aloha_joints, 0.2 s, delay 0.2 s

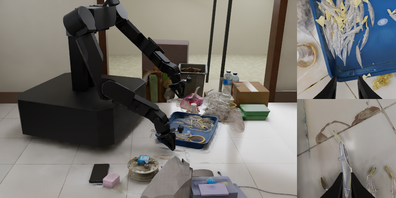R joints -27 6 45 -41 -46 -28 28, 489 -152 30, 45 -4 -89, -13 -99 -2, 10. L joints 27 -42 -60 90 51 28 -54, 419 260 177, 34 -3 -94, -24 -97 -6, 28. Camera 904 -1666 876, -32 88 -34, 94 34 0
[0.471, -0.737, -1.041, 1.578, 0.895, 0.486, -0.938, 0.28, -0.469, 0.110, 0.778, -0.723, -0.796, -0.488, 0.495, 0.10]

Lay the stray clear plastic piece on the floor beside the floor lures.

[0.471, -0.737, -1.041, 1.578, 0.895, 0.486, -0.938, 0.30, -0.500, 0.066, 0.765, -0.580, -0.811, -0.440, 0.438, 0.02]
